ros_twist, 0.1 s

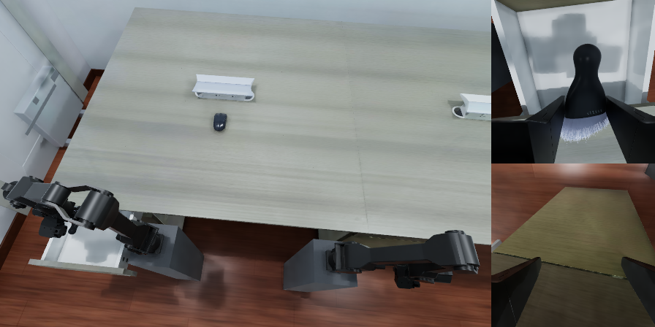R 63 -580 -122, 40 -21 -89, 0 97 -23, 86. L 52 559 63, 1 2 -100, 11 99 2, 38. Camera -140 -9 925, 46 3 -89, 9 -100 1

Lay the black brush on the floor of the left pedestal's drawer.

right_twist: {linear: {x: 0.000, y: 0.000, z: 0.000}, angular: {x: 0.00, y: 0.00, z: 0.00}}
right_gripper: {position: 0.086}
left_twist: {linear: {x: -0.064, y: 0.014, z: -0.003}, angular: {x: 0.01, y: 0.00, z: 0.21}}
left_gripper: {position: 0.032}
